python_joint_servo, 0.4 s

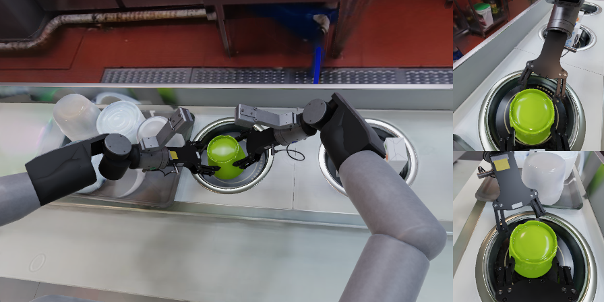R joints 89 28 -120 -51 75 -10 62, 538 -45 138, -2 79 -61, 100 3 0, 65. L joints -96 42 118 -93 -84 18 -14, 517 29 138, 35 -64 -68, -88 -47 -1, 65. Camera 103 -189 961, 46 19 -87, 10 -98 -16
right.servo_j([1.562, 0.491, -2.100, -0.883, 1.302, -0.168, 1.087])
right.gripper.move(0.065)
left.servo_j([-1.682, 0.726, 2.061, -1.616, -1.466, 0.305, -0.236])
left.gripper.move(0.065)

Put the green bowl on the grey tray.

right.servo_j([1.585, 0.495, -2.095, -0.917, 1.307, -0.150, 1.095])
right.gripper.move(0.064)
left.servo_j([-1.701, 0.722, 2.048, -1.625, -1.482, 0.327, -0.244])
left.gripper.move(0.064)
